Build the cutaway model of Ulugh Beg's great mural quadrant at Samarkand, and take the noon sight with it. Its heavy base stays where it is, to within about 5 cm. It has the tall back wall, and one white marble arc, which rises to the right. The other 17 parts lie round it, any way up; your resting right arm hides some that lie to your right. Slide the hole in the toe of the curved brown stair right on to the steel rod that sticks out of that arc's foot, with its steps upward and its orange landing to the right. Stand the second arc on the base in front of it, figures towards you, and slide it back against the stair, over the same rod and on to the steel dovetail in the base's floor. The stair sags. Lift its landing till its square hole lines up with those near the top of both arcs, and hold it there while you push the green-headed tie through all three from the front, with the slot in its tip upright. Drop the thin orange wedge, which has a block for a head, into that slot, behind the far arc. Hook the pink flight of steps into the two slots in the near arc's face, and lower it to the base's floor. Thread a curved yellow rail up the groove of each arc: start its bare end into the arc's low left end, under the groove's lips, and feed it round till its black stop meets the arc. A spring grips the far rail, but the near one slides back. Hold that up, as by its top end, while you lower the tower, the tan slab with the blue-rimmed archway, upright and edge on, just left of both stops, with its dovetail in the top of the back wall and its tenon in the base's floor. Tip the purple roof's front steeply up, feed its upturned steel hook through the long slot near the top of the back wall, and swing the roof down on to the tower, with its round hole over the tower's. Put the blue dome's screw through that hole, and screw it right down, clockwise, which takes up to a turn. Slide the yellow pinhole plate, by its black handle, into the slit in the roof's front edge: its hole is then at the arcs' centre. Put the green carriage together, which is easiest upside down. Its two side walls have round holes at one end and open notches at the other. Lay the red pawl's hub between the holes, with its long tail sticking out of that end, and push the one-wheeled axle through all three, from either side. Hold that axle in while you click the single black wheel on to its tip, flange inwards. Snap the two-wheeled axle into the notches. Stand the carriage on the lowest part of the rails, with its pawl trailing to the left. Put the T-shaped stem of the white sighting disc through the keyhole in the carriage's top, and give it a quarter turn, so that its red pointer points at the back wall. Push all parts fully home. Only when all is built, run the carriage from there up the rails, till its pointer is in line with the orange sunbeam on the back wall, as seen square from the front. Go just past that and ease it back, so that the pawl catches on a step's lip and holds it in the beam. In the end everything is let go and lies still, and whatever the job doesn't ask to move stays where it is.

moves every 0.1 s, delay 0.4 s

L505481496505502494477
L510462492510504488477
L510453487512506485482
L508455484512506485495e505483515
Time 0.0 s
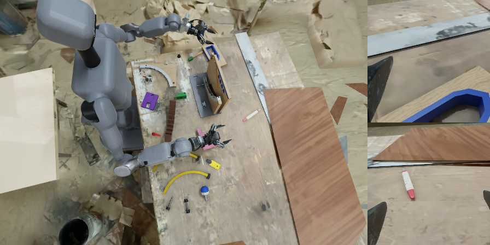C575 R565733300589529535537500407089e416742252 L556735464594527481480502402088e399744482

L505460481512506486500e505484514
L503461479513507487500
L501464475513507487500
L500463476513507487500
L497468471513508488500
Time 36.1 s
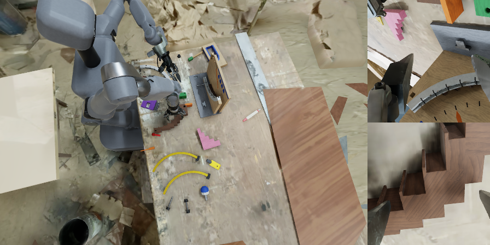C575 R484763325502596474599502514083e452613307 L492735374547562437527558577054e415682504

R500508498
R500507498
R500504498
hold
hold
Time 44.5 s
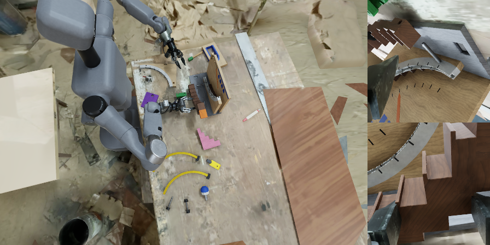C575 R521755354593527527526509404060e466689259 L498757419550553432543554573080e385684507

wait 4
R503501502501501500490
R505503503
R505505503
R505505502500500500490e497508497
R503503501e495507495
R501502498
R500501499
R499501500
hold
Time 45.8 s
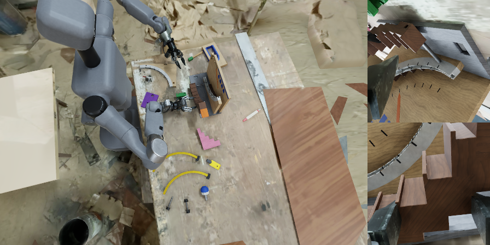C575 R523756356593526527526510404060e466691259 L498757419550553432543554573080e385684507

R501501499
R504501499500500499490
R505500499
R505501500
R504501501
R505500501
R505499501
R506499501
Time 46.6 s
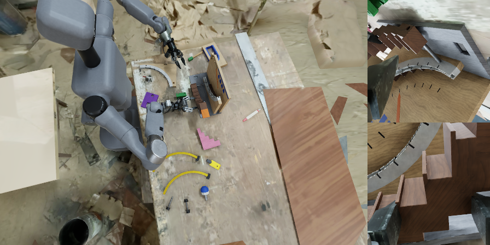C575 R525756356593525527526509404060e466691259 L498757419550553432543554573080e385684507

R504499500
R503500500
R501500499
hold
hold
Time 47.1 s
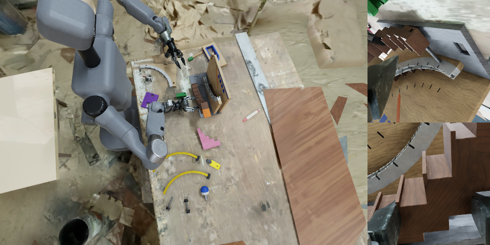C575 R527756356593525528526510404060e466691259 L498757419550553432543554573080e385684507

hold
R503500500
R506500501
R507499501
R507499501
R508499501
R507499501
R507499501
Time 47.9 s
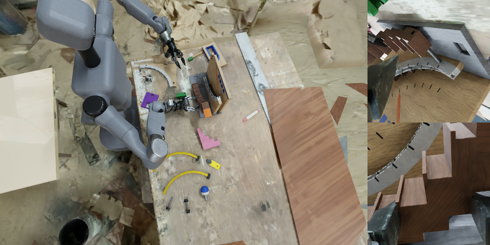C575 R528756357593525527526510404060e466691260 L498757419550553432543554573080e385684507

R508500501
R508499501
R508499501
R508499501
R507499501
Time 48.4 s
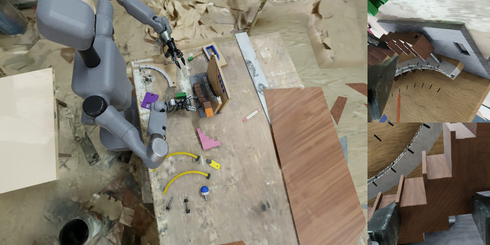C575 R531756358593525527526510404060e467691260 L498757419550553432543554573080e385684507

R507499501
R508499501
R507499501
R508499501
R509499501
